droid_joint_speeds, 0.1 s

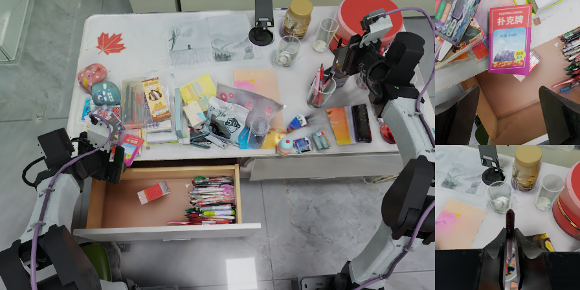R joints -13 116 93 5 -30 -8, 592 -310 689, 91 31 -26, 32 -95 -2, 9. L joints 20 96 57 -20 30 39, 369 331 536, 59 -31 -75, -45 -89 2, 74. Camera 56 51 1362, 39 -2 -92, -6 -100 0

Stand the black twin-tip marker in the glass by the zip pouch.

[-0.01, 0.02, -0.26, 0.28, -0.01, 0.00, 1.00, 0.00, 0.00, 0.00, 0.00, 0.00, 0.00, 0.14]
